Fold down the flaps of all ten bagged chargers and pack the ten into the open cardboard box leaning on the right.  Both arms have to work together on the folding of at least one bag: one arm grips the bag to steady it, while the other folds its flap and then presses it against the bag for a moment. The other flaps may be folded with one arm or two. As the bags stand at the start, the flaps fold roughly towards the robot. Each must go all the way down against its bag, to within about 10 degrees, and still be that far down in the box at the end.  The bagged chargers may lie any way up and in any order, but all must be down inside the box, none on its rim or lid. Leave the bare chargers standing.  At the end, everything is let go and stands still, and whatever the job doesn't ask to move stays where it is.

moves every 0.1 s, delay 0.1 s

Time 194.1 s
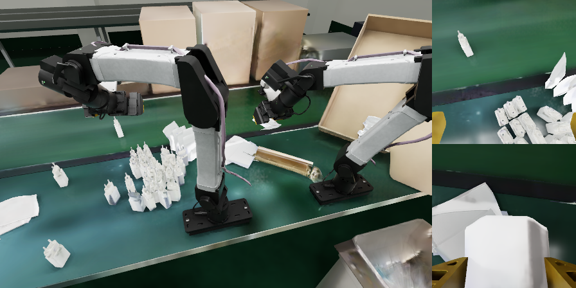C541 R546617420474584548592506538054 L427590396495566575600499508094

R524470524502508506490
R532470526501509505490
R521470523503506505490
R521471522504506505490
R527471522503506505490
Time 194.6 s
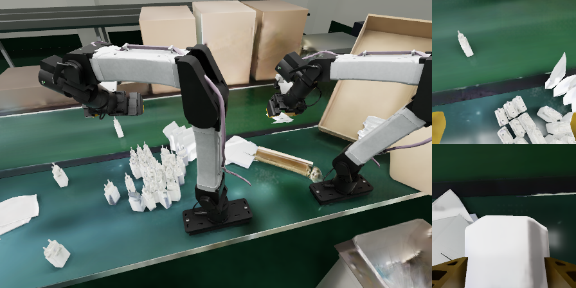C541 R559616426482587545597509523054 L427590396495566575600499508094

R535471524502509504490
R524471521504505504490
R524471520505505504490
R530473519504506503490
R537473521503508502490
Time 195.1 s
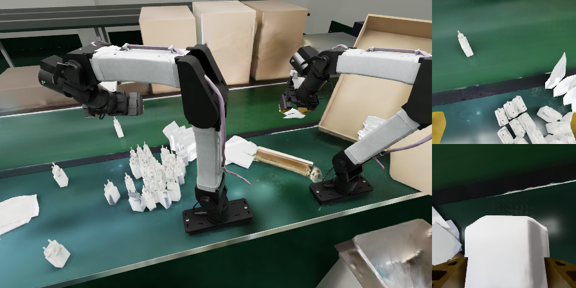C541 R572615430487591540599510508054 L427590396495566575600499508094

R527473519505504502490
R527474519504504502490
R532476517503505501490
R539478519502507500490
R530480517503504500490
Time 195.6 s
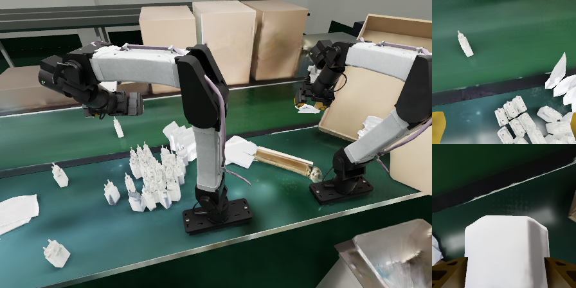C541 R587612433493593537599510492054 L427590396495566575600499508094

R530480517502504500490
R535480516502505499490
R542480517502507499490
R533481515503505499490
R534481514503504498490
